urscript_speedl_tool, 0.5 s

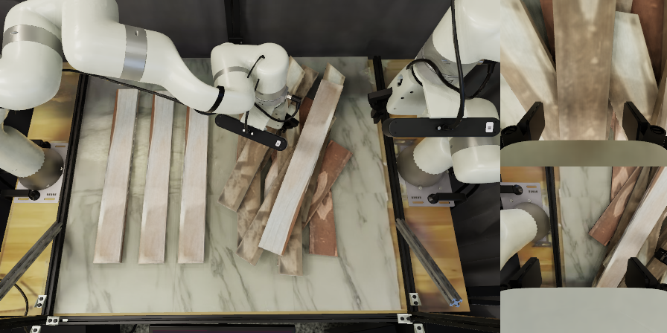R 299 654 346, 0 100 0, -100 0 0, 88. L 39 876 441, 1 100 2, 91 -1 -41, 86. Camera 954, -1 94 34, 100 1 0

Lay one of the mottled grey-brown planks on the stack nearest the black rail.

speedl(in_tool([0.000, 0.000, 0.000, 0.00, 0.00, 0.00]), a=5) # right
rq_move(1) # right
speedl(in_tool([0.001, 0.000, 0.031, 0.00, 0.00, 0.02]), a=5) # left
rq_move(108) # left
